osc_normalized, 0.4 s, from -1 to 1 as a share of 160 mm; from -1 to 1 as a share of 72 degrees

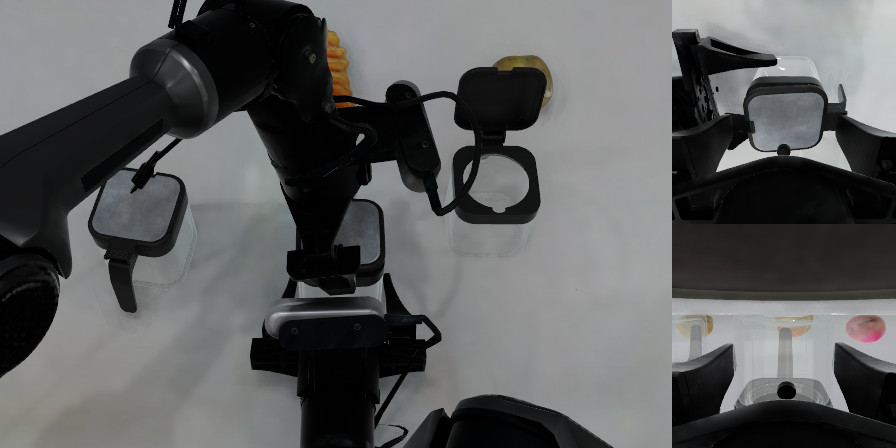R 352 4 36, 96 -2 -27, 2 100 0, 75. L 376 3 105, -4 -21 -98, 100 -1 -4, 99. Camera 3 6 749, 51 0 -86, 0 -100 0

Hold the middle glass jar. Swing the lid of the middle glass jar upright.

[0.002, -0.002, 0.003, 0.000, 0.000, 0.000, -0.36, 0.077, 0.010, 0.150, 0.018, -0.048, 0.004, -1.00]
